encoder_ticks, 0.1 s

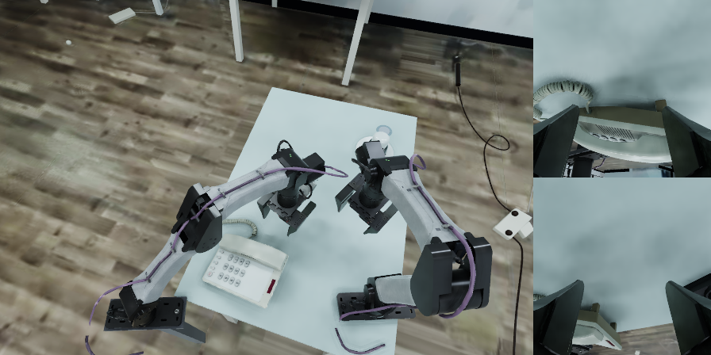R joints 6 77 58 -66 4 54, 213 -270 120, 12 -5 -99, -75 -66 -5, 86. L joints -57 142 133 -83 1 -15, 230 -59 70, -3 3 -100, -66 -75 0, 87. Camera -144 -31 905, 54 0 -84, -3 -100 -2
2114,2921,2713,1302,2091,2666,86,1405,3663,3558,1103,2058,1873,87

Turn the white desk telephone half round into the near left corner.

2115,2938,2720,1304,2112,2660,87,1413,3669,3598,1097,2048,1871,87
